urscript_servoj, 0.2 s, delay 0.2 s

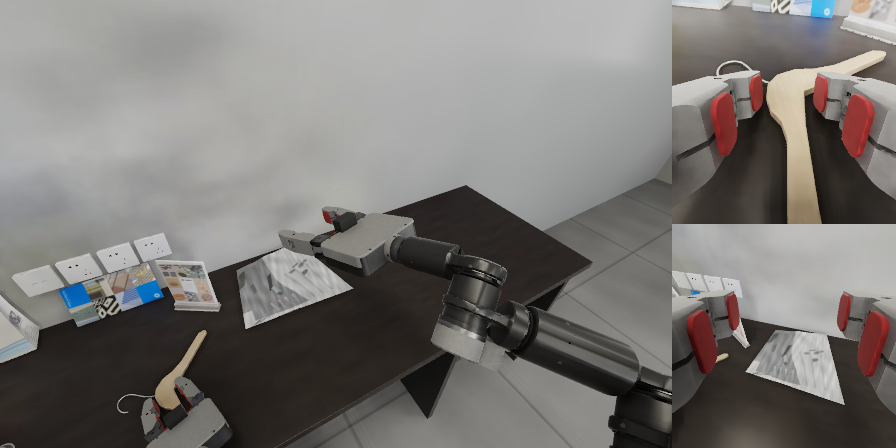R joints -53 97 -157 80 -8 -42 -140, 652 70 411, 69 62 -37, 67 -74 0, 106. L joints -94 -117 165 6 53 80 -164, 446 435 20, 63 64 -43, 70 -71 -2, 61. Torso joints 176. Base. Camera 73 0 872, 79 0 -62, 0 -100 0
servoj([-0.9246, 1.6986, -2.7354, 1.3972, -0.1321, -0.7351, -2.4373]) # right
rq_move(0) # right
servoj([-1.6366, -2.0467, 2.8865, 0.0969, 0.9254, 1.3904, -2.8538]) # left
rq_move(108) # left
set_torso([0.176])
set_base([0.000, 0.000, 0.0000])

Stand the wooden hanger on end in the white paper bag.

rq_move(1) # right
servoj([-1.6366, -2.0467, 2.8854, 0.0974, 0.9251, 1.3907, -2.8537]) # left
rq_move(165) # left
